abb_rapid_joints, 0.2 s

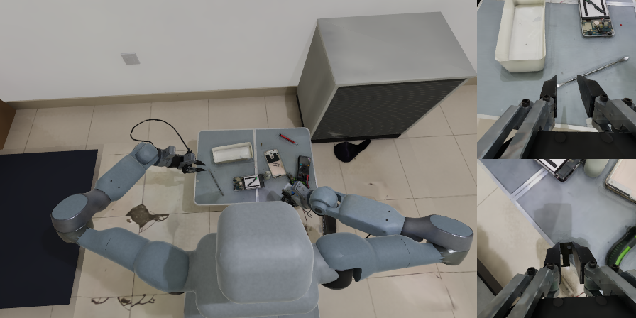R joints -18 8 -53 134 67 -42 11, 288 -181 40, 28 32 -91, 75 -66 0, 16. L joints -17 -25 77 -86 -47 -3 52, 455 187 76, 5 -71 -70, -100 -6 0, 25. Camera -5 34 1202, 40 -1 -92, -6 -100 -1
T_ROB_R: MoveAbsJ [-18.3,7.6,-52.6,134.2,67.3,-41.5,10.8], vmax, fine, tool0;
T_ROB_R: g_MoveTo 16.2;
T_ROB_L: MoveAbsJ [-16.6,-24.7,76.9,-86.2,-47.3,-3.0,52.4], vmax, fine, tool0;
T_ROB_L: g_MoveTo 25.3;

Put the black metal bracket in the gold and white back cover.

T_ROB_R: MoveAbsJ [-13.1,8.8,-56.6,133.2,70.9,-41.6,13.2], vmax, fine, tool0;
T_ROB_R: g_MoveTo 0.3;
T_ROB_L: g_MoveTo 26.2;
